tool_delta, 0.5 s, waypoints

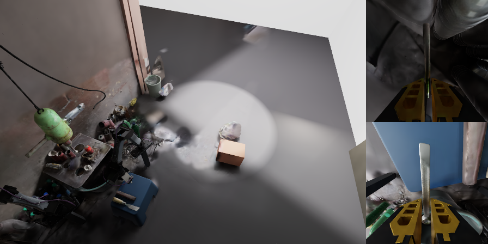R -482 1427 573, 0 100 3, -56 3 -83, 11. L -1027 1561 298, -15 98 -14, -29 9 95, 8. Camera 1418, 0 78 63, 100 0 0

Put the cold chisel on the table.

R545538520498499476489 L512498428496495512492
